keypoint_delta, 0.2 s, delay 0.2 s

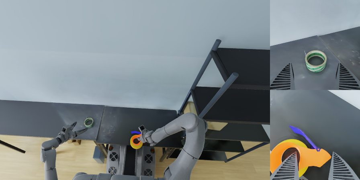R 87 1222 446, -10 92 38, 85 -12 51, 91. L -481 1191 521, 37 57 74, 89 1 -45, 119. Camera 1285, 1 78 62, 100 -1 0

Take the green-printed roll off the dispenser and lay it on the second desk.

R501508536530495520463506479 L499495493505500496497501501
